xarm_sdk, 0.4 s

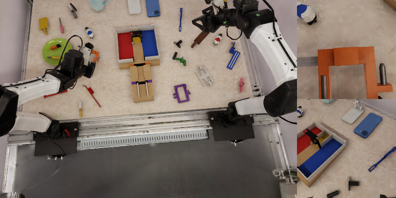R 363 -251 256, 55 59 -60, 68 -73 -9, 66. L 314 242 50, 69 -19 -70, -44 -88 -19, 54. Camera -143 -11 912, 28 -2 -96, -8 -100 0
right.set_servo_cartesian([363.0, -250.8, 256.4, -171.5, -52.9, 36.3])
right.set_gripper_position(590)
left.set_servo_cartesian([313.9, 241.9, 49.7, -164.9, -43.6, -37.0])
left.set_gripper_position(482)

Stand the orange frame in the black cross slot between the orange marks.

right.set_servo_cartesian([360.6, -223.9, 265.7, -164.6, -51.6, 35.3])
right.set_gripper_position(583)
left.set_servo_cartesian([338.6, 204.4, 91.4, -160.5, -53.2, -43.5])
left.set_gripper_position(379)
